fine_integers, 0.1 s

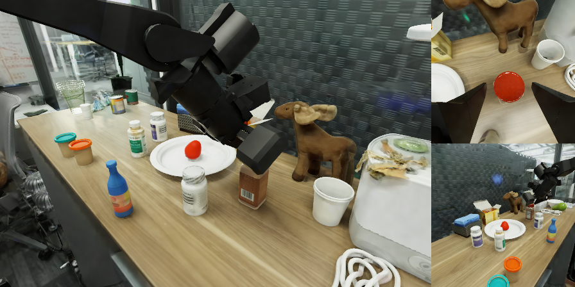R 555 -169 108, 61 -19 -77, -29 -96 0, 66. Camera 252 -370 308, 65 62 -45, 69 -72 -1
55511,-16893,10834,28327,-4258,10275,6587

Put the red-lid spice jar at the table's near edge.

55968,-16958,10243,28344,-4277,10291,5337
